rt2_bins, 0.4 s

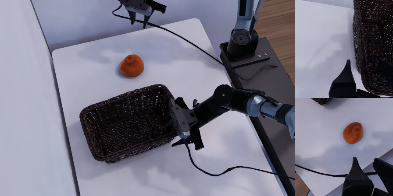R 324 -431 156, 19 26 -95, 82 -58 0, 37. L 333 -27 105, 65 -4 -76, 9 -99 13, 61. Camera 526 393 1112, -13 -48 -87, -96 27 0

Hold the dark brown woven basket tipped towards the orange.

0 128 128 128 128 128 128 163 132 127 119 128 128 128 101
